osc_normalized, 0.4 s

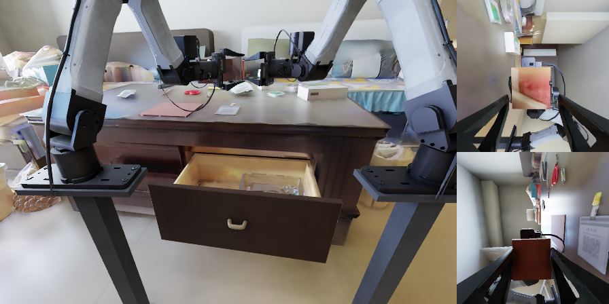R 463 -5 148, 42 91 -2, -2 -1 -100, 57. L 436 18 151, 39 -92 0, 1 0 100, 78. Camera -315 8 225, 89 7 -46, 6 -100 -3

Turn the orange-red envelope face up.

[0.000, 0.000, 0.000, 0.000, 0.000, 0.000, -0.08, 0.002, -0.003, 0.001, 0.004, 0.001, 0.002, -0.37]
